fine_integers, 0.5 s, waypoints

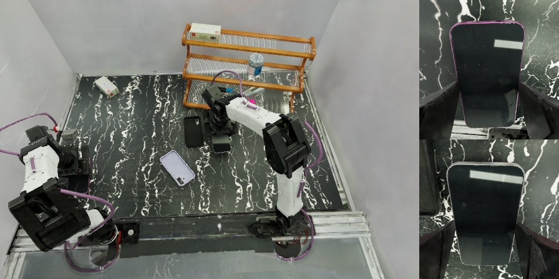R 357 -95 59, 33 3 -94, 11 -99 1, 72. L 204 426 71, 34 5 -94, 13 -99 -1, 72. Camera -174 -20 898, 52 -3 -86, -4 -100 1
35684,-9543,5890,-30828,-1776,-5296,7155,20381,42590,7065,-30596,-1965,-5432,7153

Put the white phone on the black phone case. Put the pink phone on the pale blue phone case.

40555,-2091,7002,-30930,-1499,-5042,3115,21461,25204,7687,-29646,-6125,-4869,3107
